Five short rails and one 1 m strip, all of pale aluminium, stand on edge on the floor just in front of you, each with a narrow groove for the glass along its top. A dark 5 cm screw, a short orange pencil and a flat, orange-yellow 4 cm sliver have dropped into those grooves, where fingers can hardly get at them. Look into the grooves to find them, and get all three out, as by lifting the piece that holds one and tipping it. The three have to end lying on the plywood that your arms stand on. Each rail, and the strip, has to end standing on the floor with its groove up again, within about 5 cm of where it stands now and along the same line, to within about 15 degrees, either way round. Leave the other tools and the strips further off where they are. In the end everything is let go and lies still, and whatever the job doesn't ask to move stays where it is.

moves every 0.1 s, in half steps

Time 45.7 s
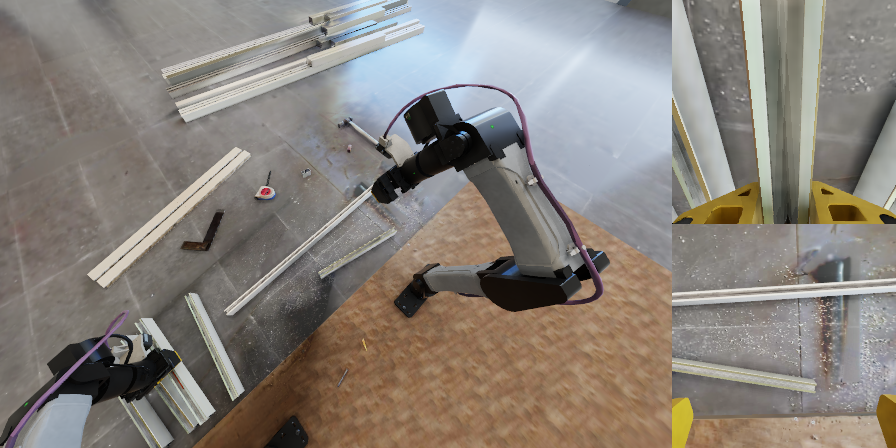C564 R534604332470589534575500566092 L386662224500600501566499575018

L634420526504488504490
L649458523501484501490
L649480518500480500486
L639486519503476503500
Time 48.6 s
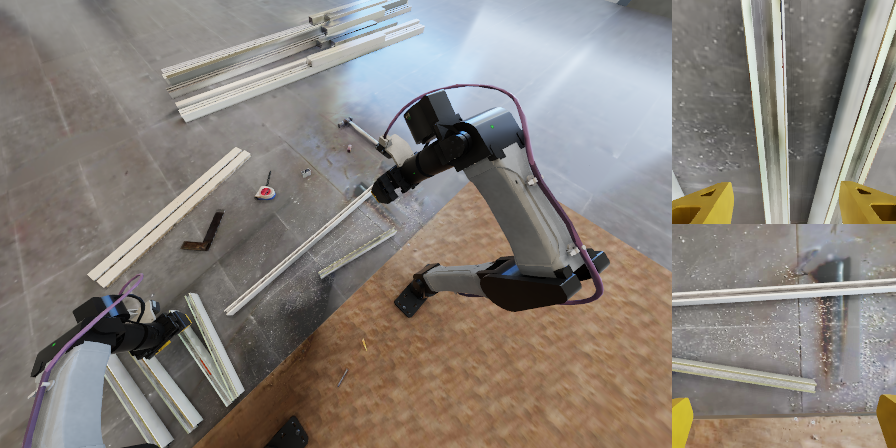C564 R534604332470589534575500566092 L381664244499600502568500573049

L501498493
L500498494
L500498494
L500498494
L500498494
L500498494
L500498494
L500498494
L500498494
L499498496
hold
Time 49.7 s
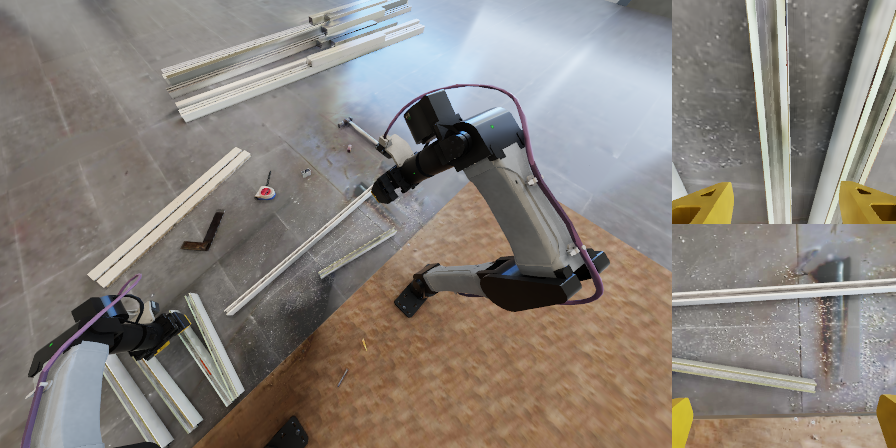C564 R534604332470589534575500566092 L381664243500600501568500574049

hold
hold
L497504497
L491510492500498497500
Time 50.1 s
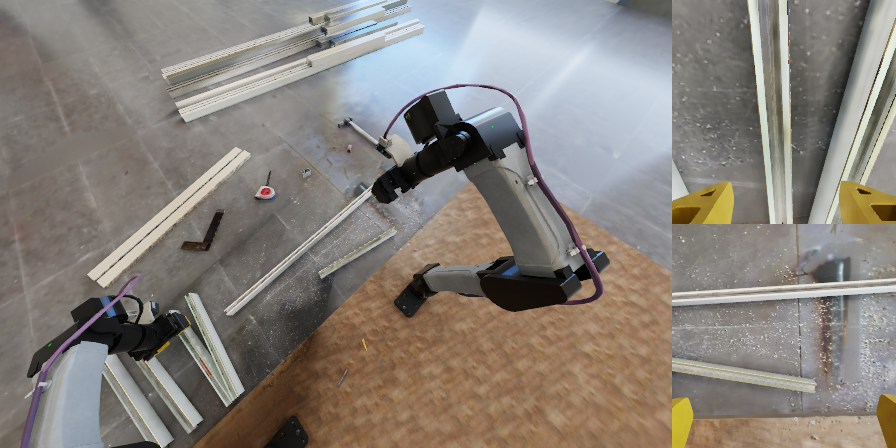C564 R534604332470589534575500566092 L381664243501600500568499574049

L489514489
L491510492
L496506499
L500502503
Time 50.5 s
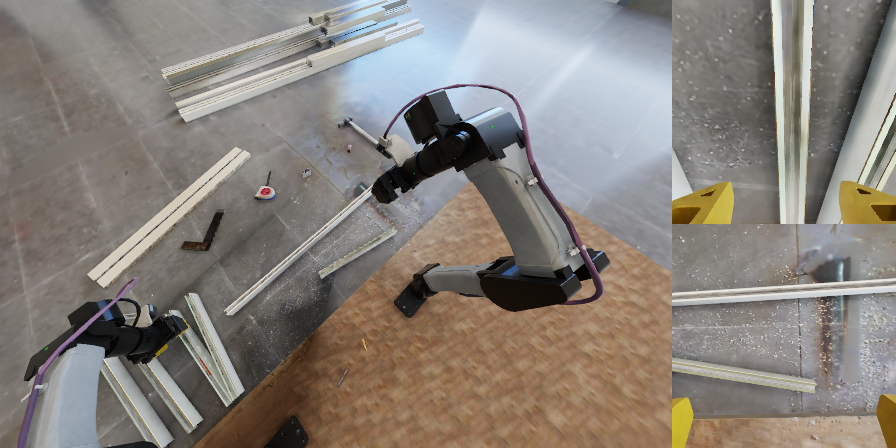C564 R534604332470589534575500566092 L379665241502600500567499574049

L500502503
L501502504
L501502504
L500502503
L500502503
L501502504
L501502504
L500502503
L500502503
L501502504
L500502503
L500502503
L500502503
L501502504
L501502504
L500502503
L500502503
L500502503
L500502503
L500502503
L500502503
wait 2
L499512501
L499524501
L499536501
L500544500
L497548503
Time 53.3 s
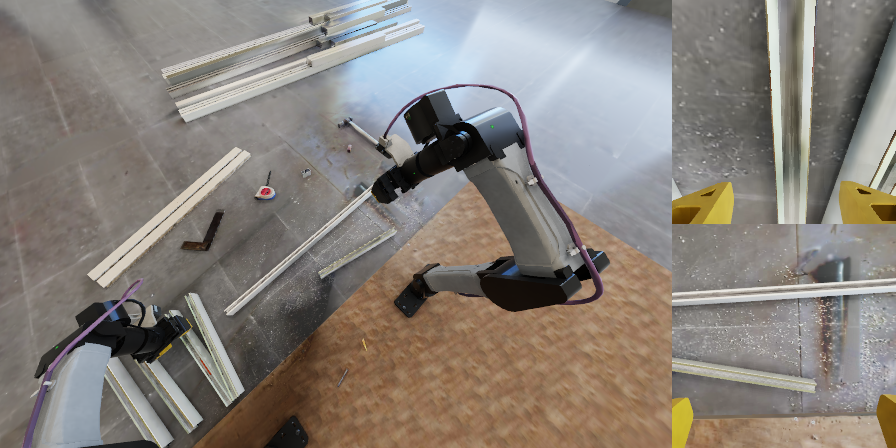C564 R534604332470589534575500566092 L380669241502600500567499574049

L497548503
L496544504
L496540504
L496528504
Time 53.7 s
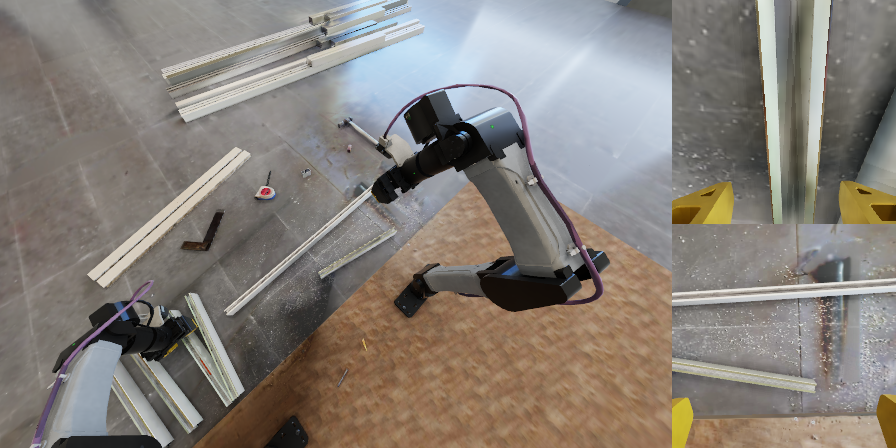C564 R534604332470589534575500566092 L380675241502600500567499574049

L497518503
L499512501
L499510501
L500510500
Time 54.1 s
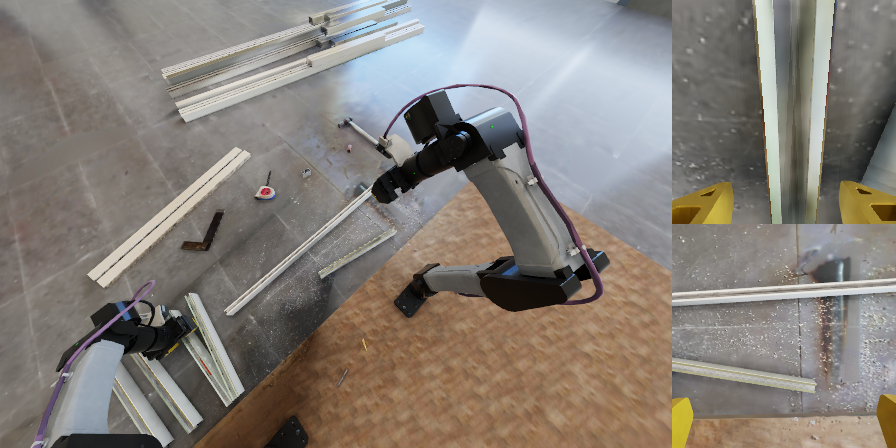C564 R534604332470589534575500566092 L379676241501600500567499574049

L501508499
L501508499
L501508499
L501508499
L501508499
L501508499
L501508499
L501506499
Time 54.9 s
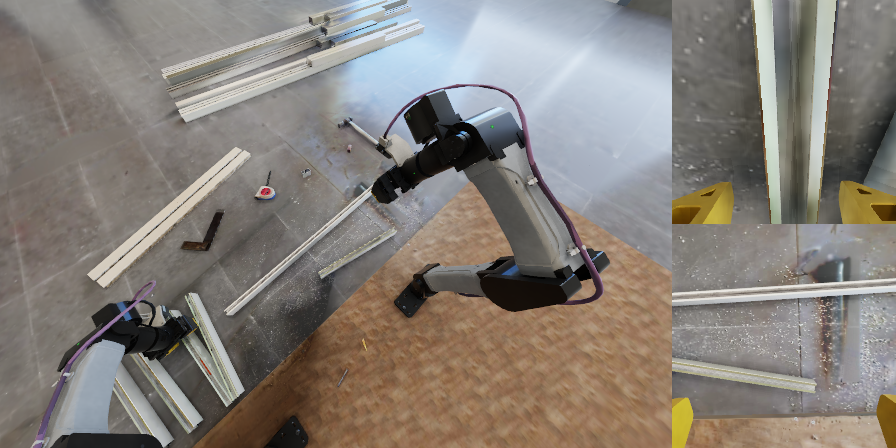C564 R534604332470589534575500566092 L379677241501600501567499574049

L500506500
L500504500
hold
L501502499499500499460
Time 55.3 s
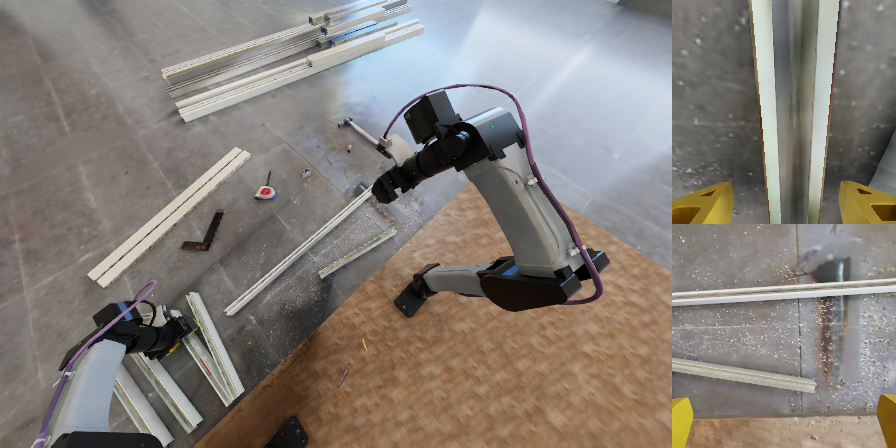C564 R534604332470589534575500566092 L379677241501600500567499574039

L501500499499500499460
L501500499499500499472
L501500499497500500483
L501498499497500500483
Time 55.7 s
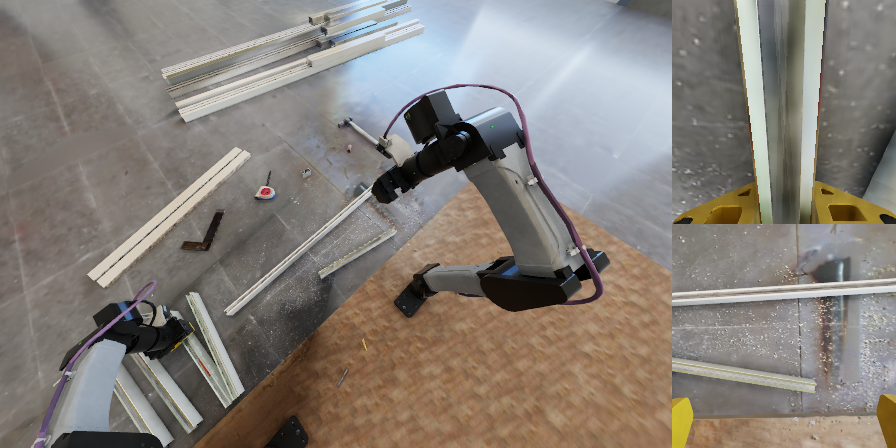C564 R534604332470589534575500566092 L379677241502600501567498574018

L500500497497500500483
L500486497
L499472496
L497436494
L493400493
L500366492
L513350484499498501490
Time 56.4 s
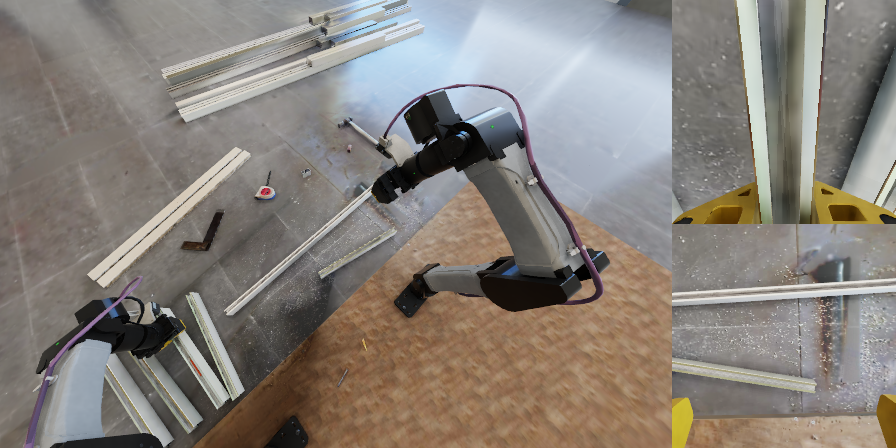C564 R534604332470589534575500566092 L377668243501600501567498574018

L564372484499494501490
L605390488500490503490
L636412499503486506490
L649436509504484507490
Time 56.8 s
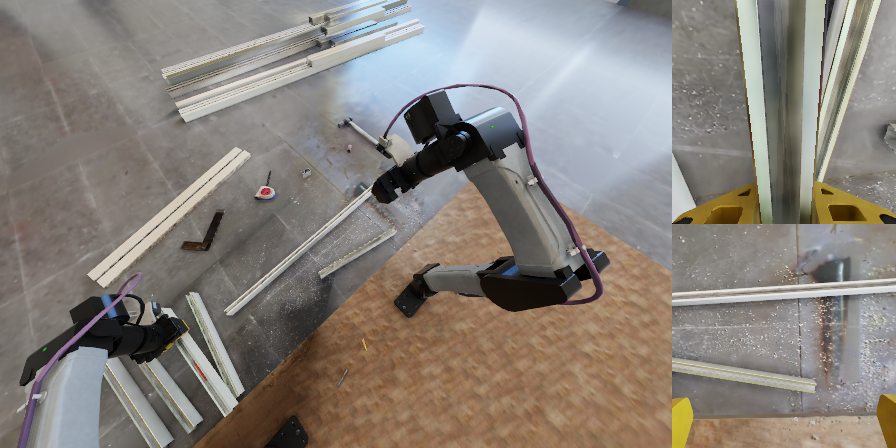C564 R534604332470589534575500566092 L391657243501600501566498575018

L641456514506480508490
L626466518509476514490
L613466525514474520490
L610466528517474523490
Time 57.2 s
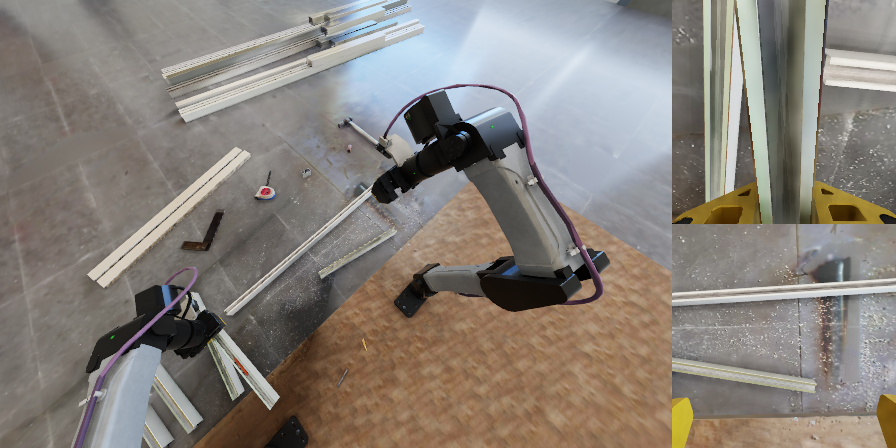C564 R534604332470589534575500566092 L416657245501600501564499577018

L579470519523476531490
L548474511528478537490
L513466504530480538490
L496452507530482538490
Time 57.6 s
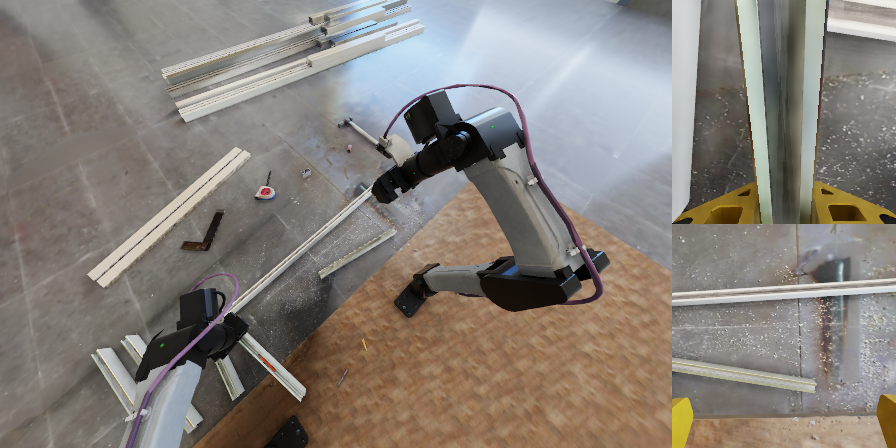C564 R534604332470589534575500566092 L428658244491599506560500580018

L489434511530486538490
L492426509528490537490
L494422503527490535490
L496422496526492534490
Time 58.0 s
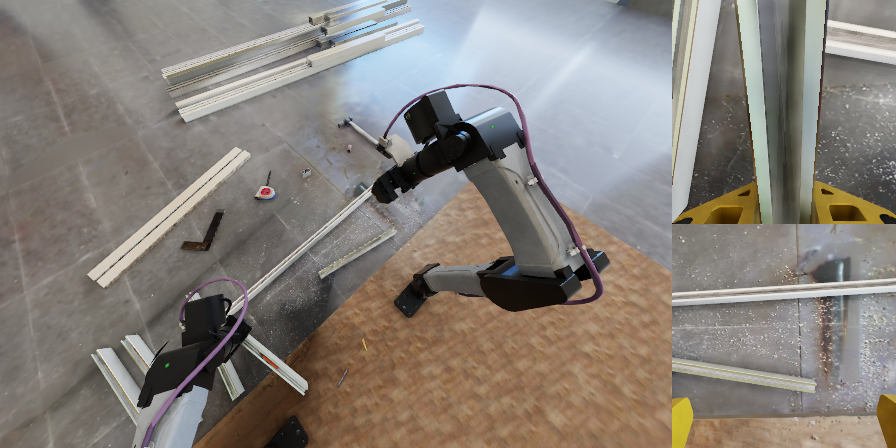C564 R534604332470589534575500566092 L429652245479597515559500581018

L496428496523492531490
L493434496521492527490
L489448497518490521490
L486458497514490517490
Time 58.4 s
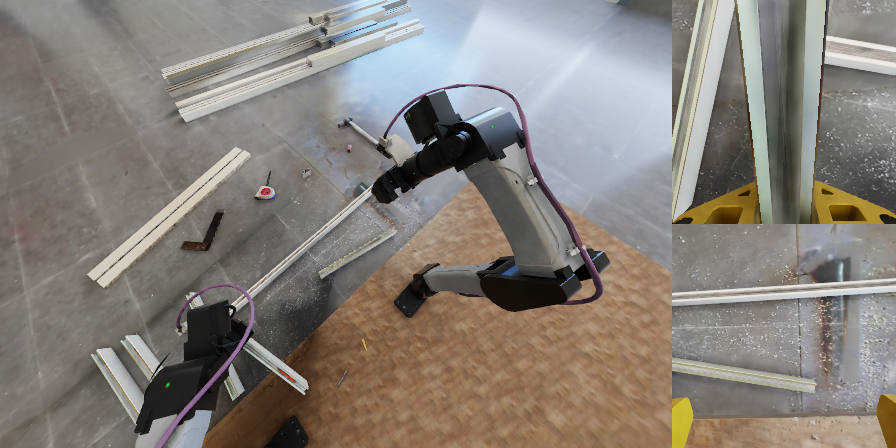C564 R534604332470589534575500566092 L430647244472594520559500581018

L486464500513492516490
L489464503513492513490
L490466501513494513490
L490466501513494513490
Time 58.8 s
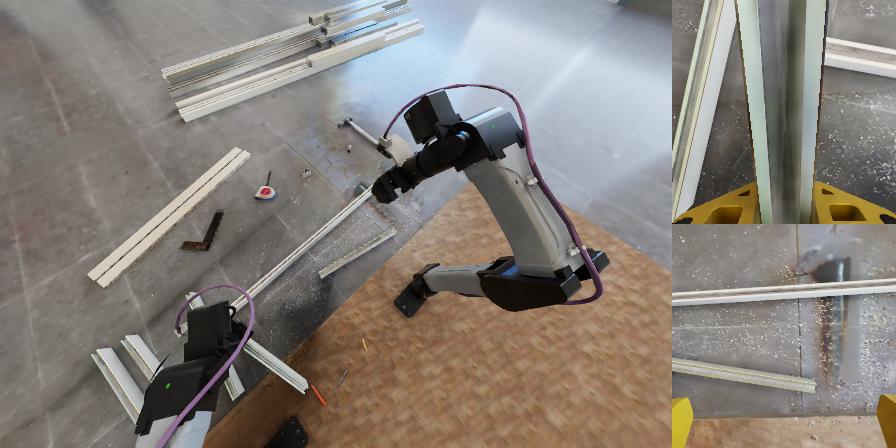C564 R534604332470589534575500566092 L430647244471594520558501581018

L490466501513494513490
L490464504513494513490
L490464504513494513490
L490464504513494513490
L489464503513494513490
L489464503513494513490
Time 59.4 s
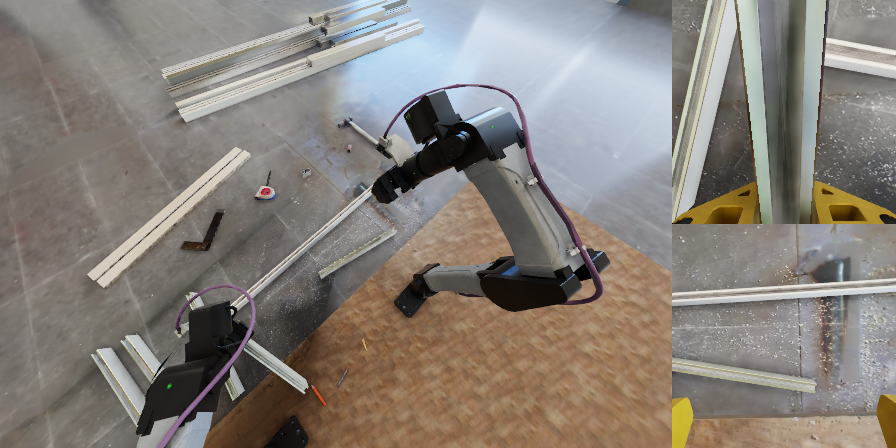C564 R534604332470589534575500566092 L430647244470593520558501582018

L490466504513496510490
L490470504511496508490
L493472504511496508490
L493472504511496508490
L493472504511496508490
L493474504510496507490
L493474504510496507490
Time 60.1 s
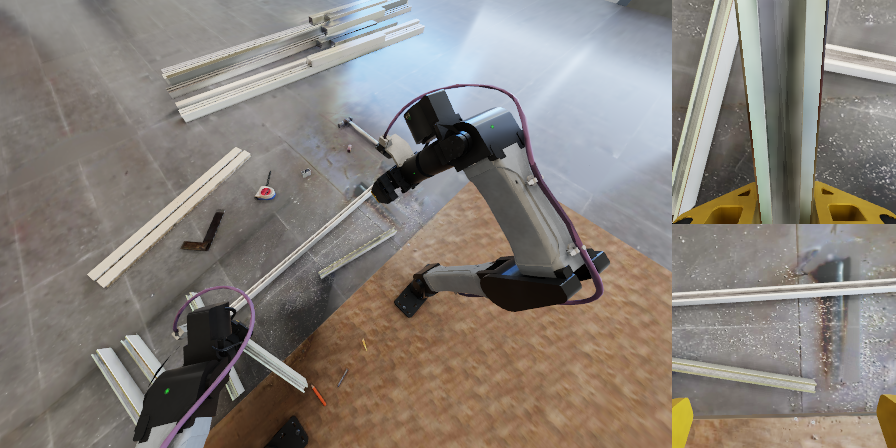C564 R534604332470589534575500566092 L430646244468592521557501582018

L493478504510498507490
L493480504507498507490
L493482504507498507490
L494484506506498506490
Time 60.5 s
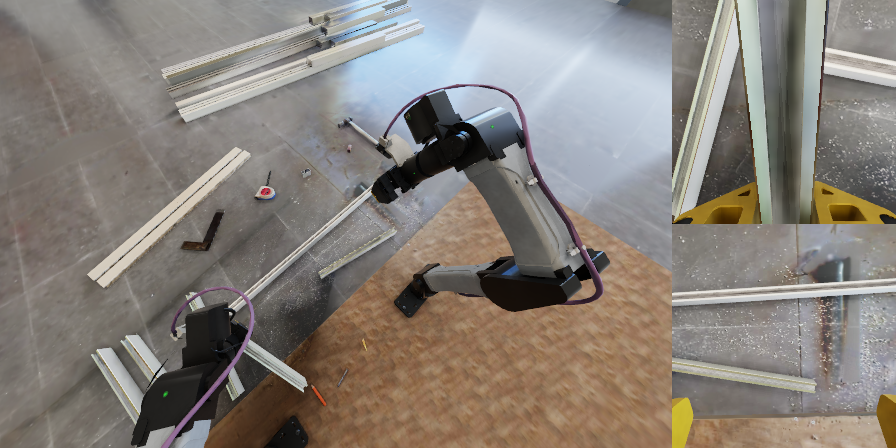C564 R534604332470589534575500566092 L429645244467592522557501582018

L496484504506498506490
L496484504507498504490
L480478503504498501490
L466474500503500500490
L429466497499502493490
L401460495494506486490
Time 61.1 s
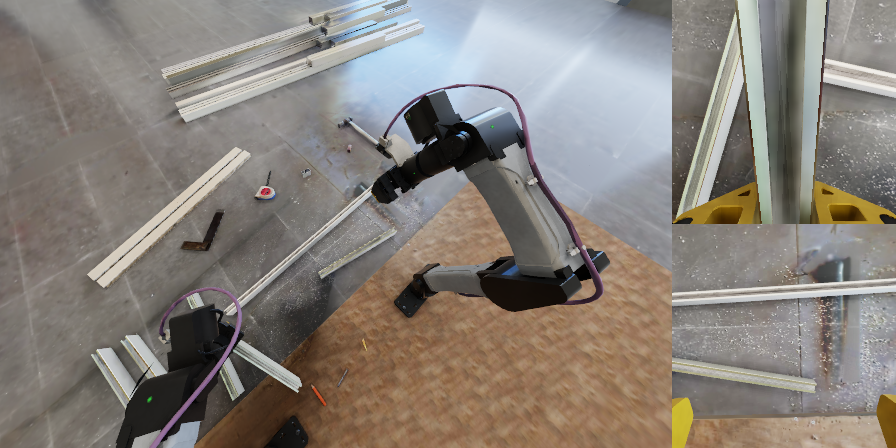C564 R534604332470589534575500566092 L422642243467592521554500584018

L381472492490510479490
L383496488482518473490
L390524483477522469490
L395536483479524468490
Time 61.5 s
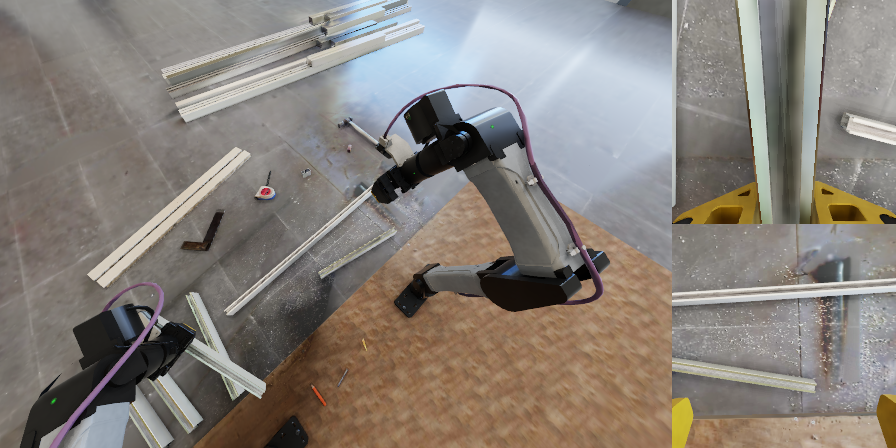C564 R534604332470589534575500566092 L398642241475596514553501585018

L400542482481524468490
L400542482483524466490
L401548481484522468490
L402554479484520468490
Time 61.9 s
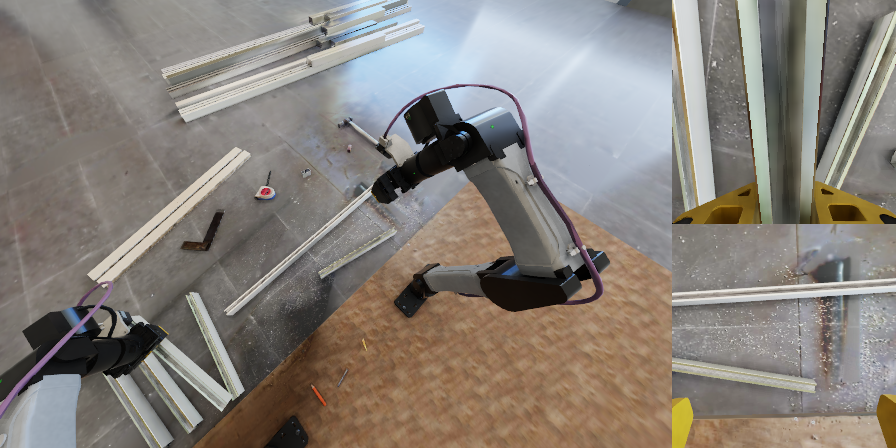C564 R534604332470589534575500566092 L377650239487599507557502582018

L425578476486518469490
L443594478486516469490
L479600482489514475490
L501594490494512480490
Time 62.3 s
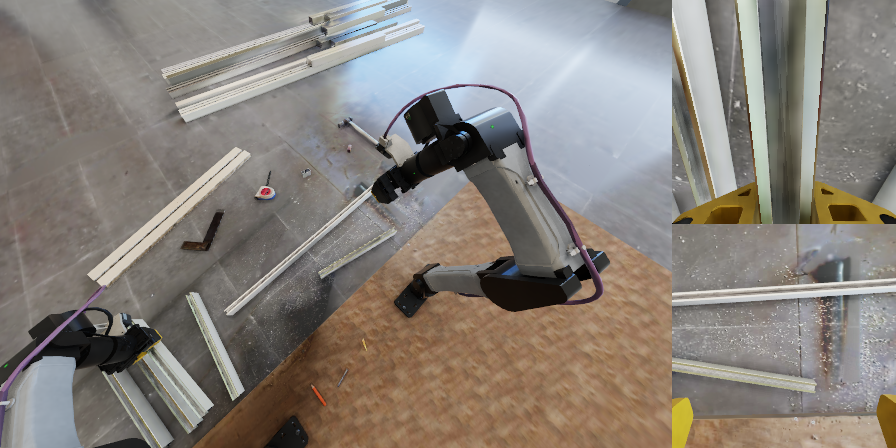C564 R534604332470589534575500566092 L366665236497600499561503579018

L511574497501508487490
L507566501503506492490
L501560504504504493490
L501558504504502493490
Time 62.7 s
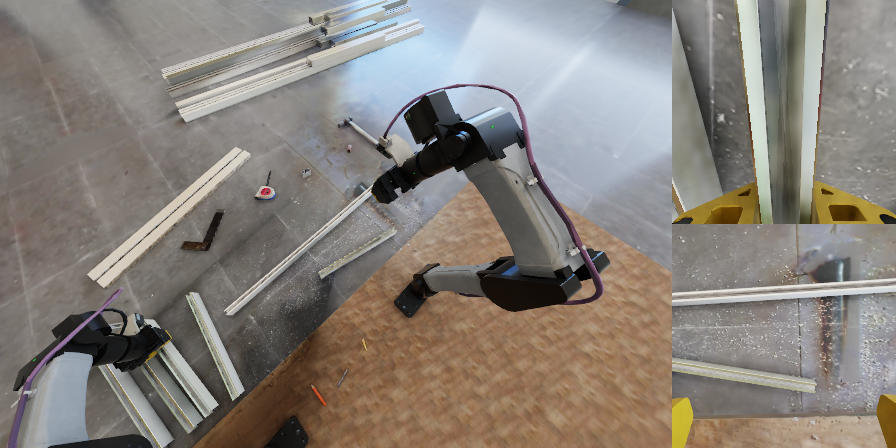C564 R534604332470589534575499566092 L367672236498600498563502578018

L504554501503502492490
L507552499503502492490
L506540500503502492490
L507530499503502492490
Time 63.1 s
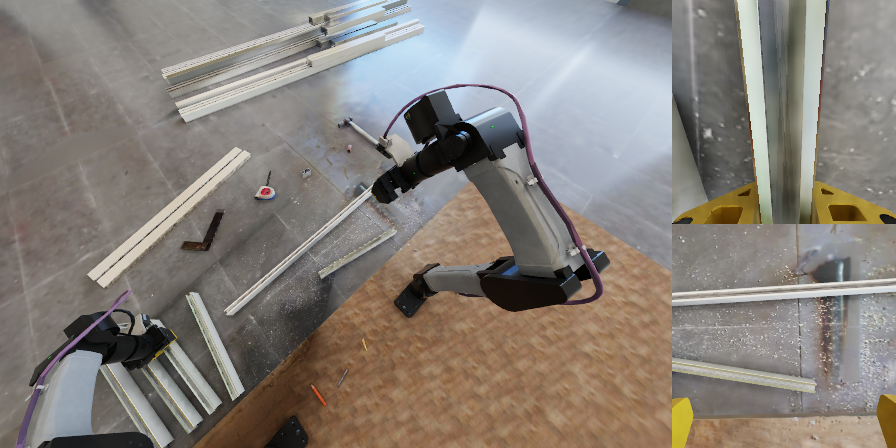C564 R534604332470589534575499566092 L367677236499600498563502578018

L506524500503502492490
L506524500503502492490
L506524500503502492490
L506524500503502492490
L506524500503502492490
L504522499501502493490
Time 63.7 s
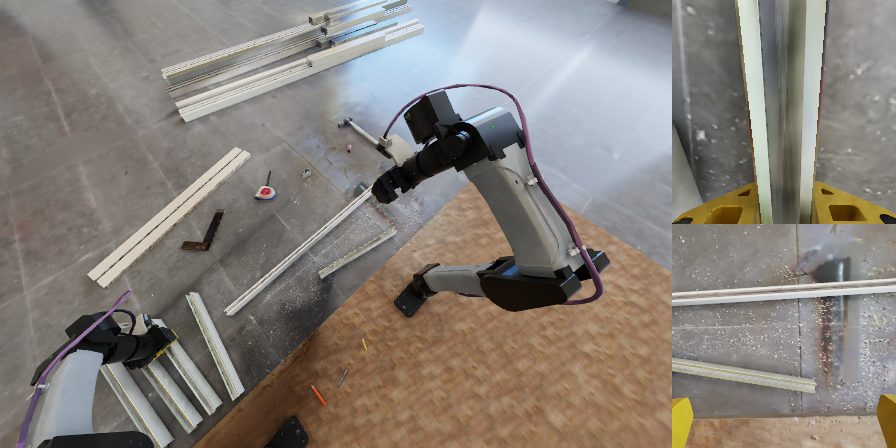C564 R534604332470589534575499566092 L368677236500600499564501577018

L501518499
L501518499500500494523
L501518499500500494523
L501518499500500494519
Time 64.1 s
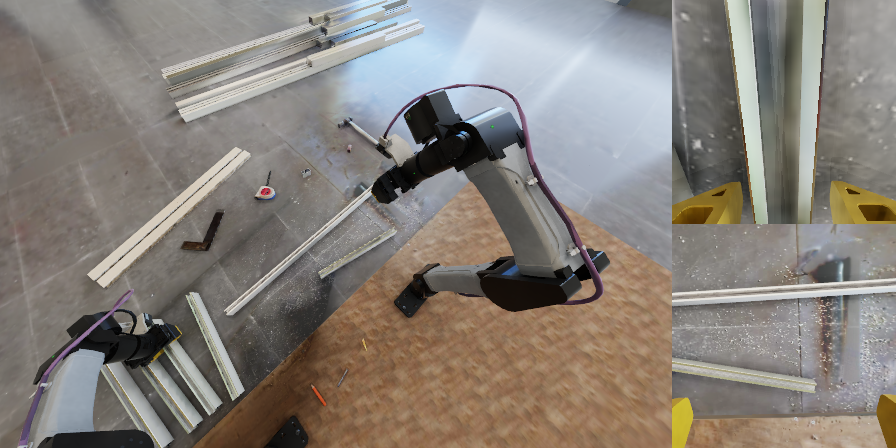C564 R534604332470589534575499566092 L367679236500600500564500577040

L503510497
L503504497
hold
L503486497
L503468497
L501428496
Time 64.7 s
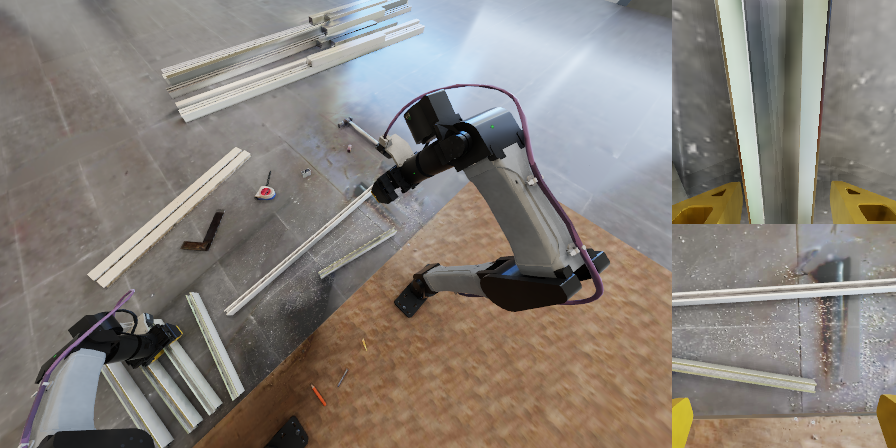C564 R534604332470589534575499566092 L368679236501600500564500577040

L503388497
L506362494500500497540
L514352489499500496540
L524374482496500493535
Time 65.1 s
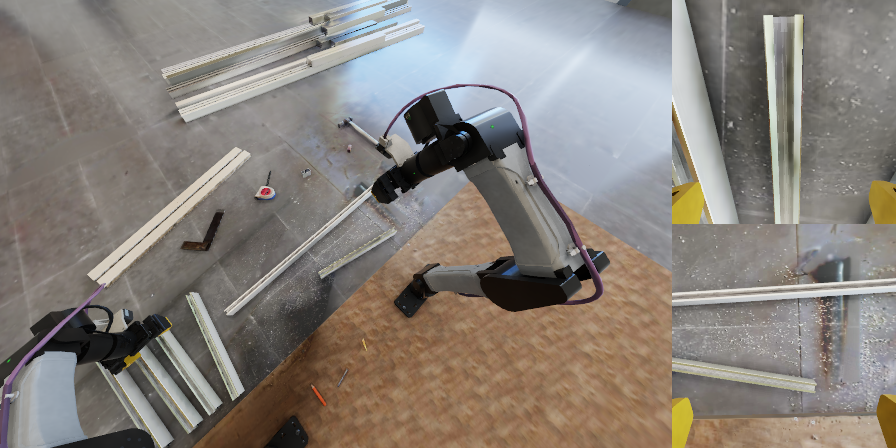C564 R534604332470589534575499566092 L364665239498600502564500577079

L528396477494500492515
L531434474493500490507
L530458476494500492500
L525472480496500493500
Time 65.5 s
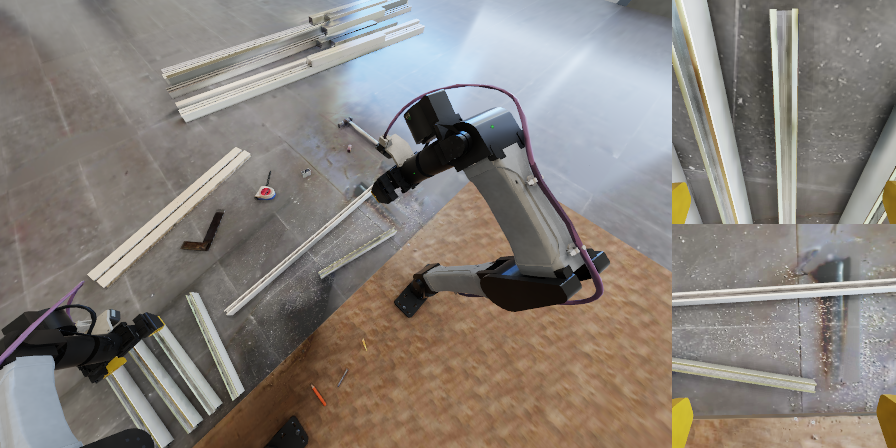C564 R534604332470589534575499566092 L365656238500600501564500577093

L518474484497500494500
L517474486
L517472486
L516472487
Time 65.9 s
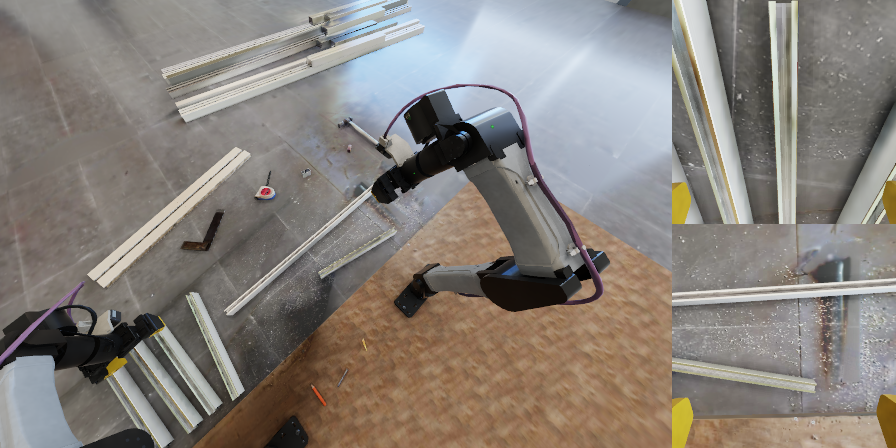C564 R534604332470589534575499566092 L366656238501600500564499577093

L514472489
L513472487
L513472487
L511472489
L513472490
L513472490
L513472490
L513472490
L513472490
L513472490
L513472490
L510474490
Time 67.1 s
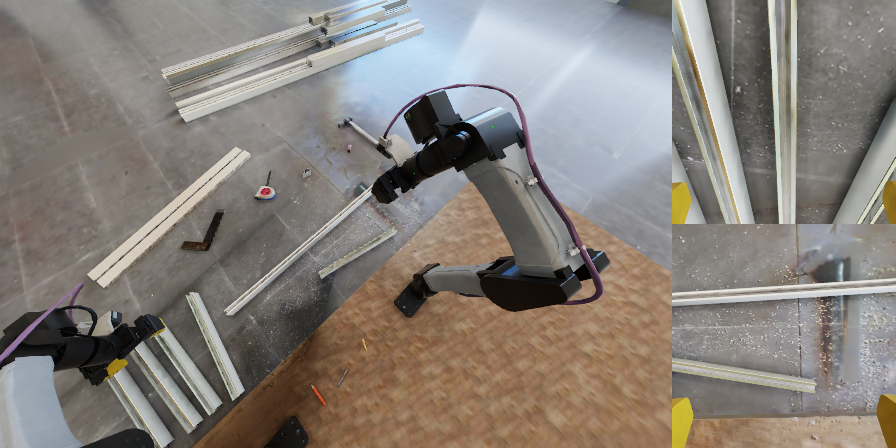C564 R534604332470589534575499566092 L367655237502600499564499577093

L506476494
L503478497
L501478499
L500480500
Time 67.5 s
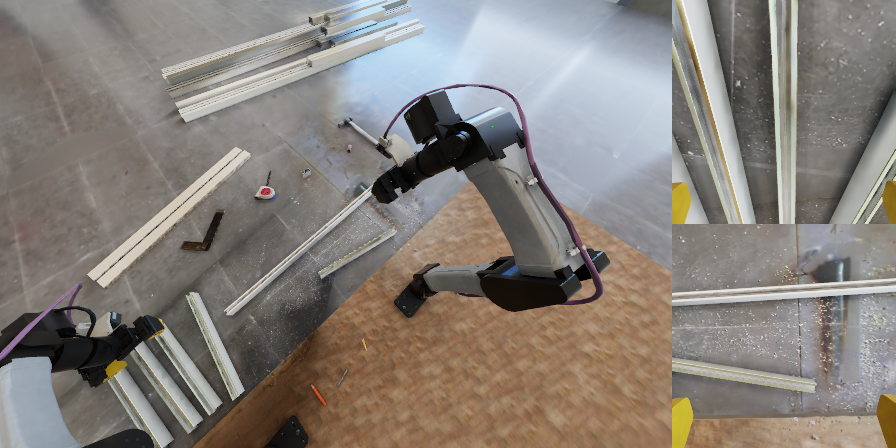C564 R534604332470589534575499566092 L368655236503600499564499577093

L500482500
L500482500
L500482500
L500482500
L500482500
L500482500
L500482500
L500482500
L500484500
L500490500
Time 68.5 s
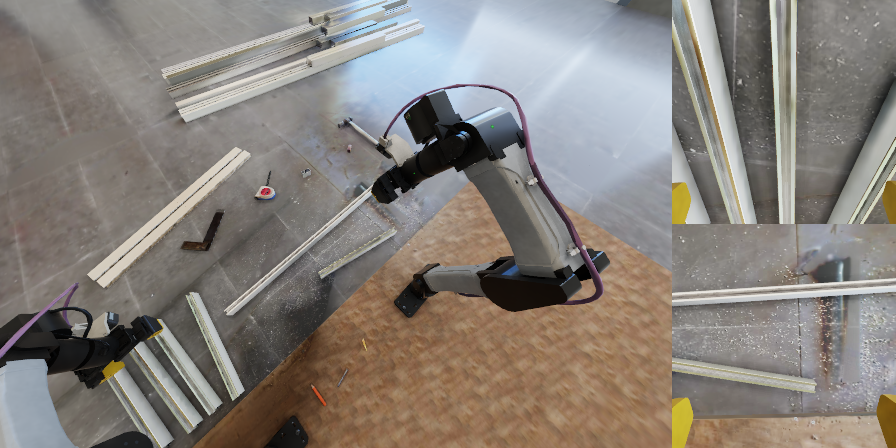C564 R534604332470589534575499566092 L368653236502600500564499577093

L499496499
hold
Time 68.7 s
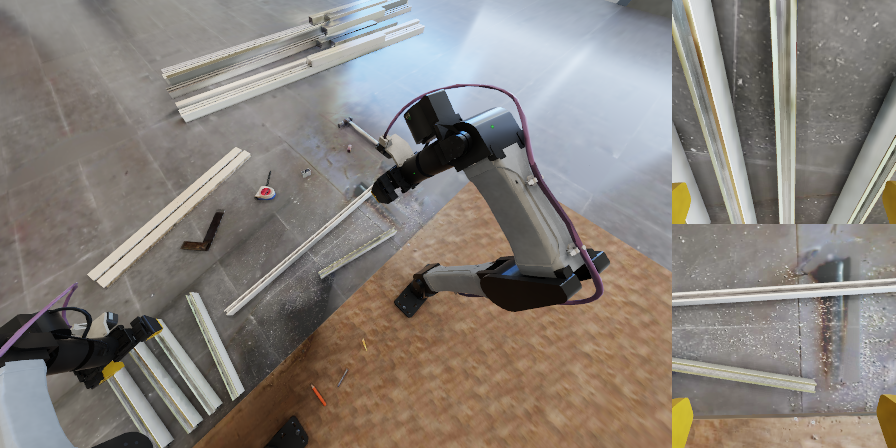C564 R534604332470589534575499566092 L368653236502600500564499577093

done
